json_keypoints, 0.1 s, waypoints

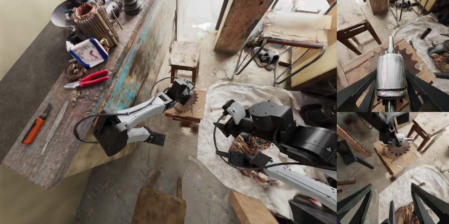R 165 -64 230, 34 53 -77, 84 -54 0, 81. L 317 120 113, 58 -36 -73, -52 -86 0, 54. Camera 19 104 683, 26 17 -95, 23 -97 -11
{"right": {"points": [123.6, -127.7, 322.9, 122.5, -36.5, 230.1, 207.5, -90.7, 230.5]}, "left": {"points": [246.9, 162.7, 201.2, 297.7, 88.5, 113.6, 335.9, 151.6, 113.3]}}

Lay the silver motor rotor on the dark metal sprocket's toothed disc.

{"right": {"points": [124.9, -128.2, 323.1, 123.0, -37.3, 230.3, 207.7, -90.3, 230.4]}, "left": {"points": [250.9, 160.2, 193.2, 316.5, 101.3, 110.1, 333.3, 129.1, 110.0]}}
